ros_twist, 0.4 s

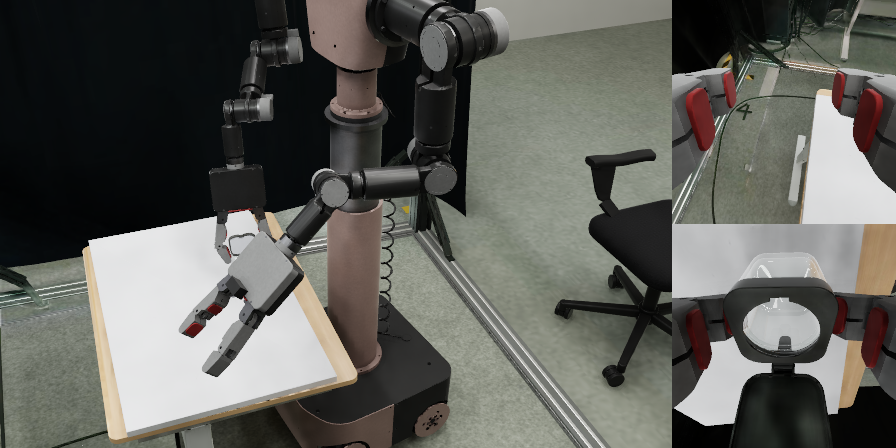R 304 -87 53, 8 28 -96, -93 36 2, 58. L 612 408 264, 75 0 -66, -1 -100 -1, 106. Base. Camera 911 1478 1306, -41 -72 -56, -87 50 0

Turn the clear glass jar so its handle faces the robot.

right_twist: {linear: {x: -0.028, y: 0.023, z: -0.005}, angular: {x: 0.03, y: 0.03, z: 0.81}}
right_gripper: {position: 0.002}
left_twist: {linear: {x: 0.000, y: -0.001, z: -0.001}, angular: {x: 0.00, y: 0.00, z: 0.00}}
left_gripper: {position: 0.106}
cmd_vel: {linear: {x: 0.000, y: 0.000}, angular: {z: 0.000}}
